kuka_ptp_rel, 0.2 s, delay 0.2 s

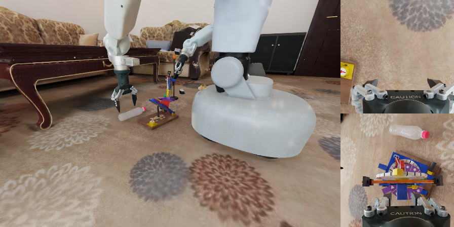R joints 9 31 -73 98 119 -35 0, 406 -101 288, 6 66 -75, 21 -74 -64, 41. L joints -19 -23 84 -91 55 -46 32, 393 394 211, 0 0 -100, -1 100 0, 100. Camera -126 840 474, 47 -78 -41, -86 -52 0

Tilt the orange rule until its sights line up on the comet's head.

R: PTP_REL {A1 1.60, A2 1.14, A3 -2.78, A4 -0.40, A5 0.57, A6 1.50, A7 -0.49}
R: GRIP(39.7)
L: GRIP(100.6)
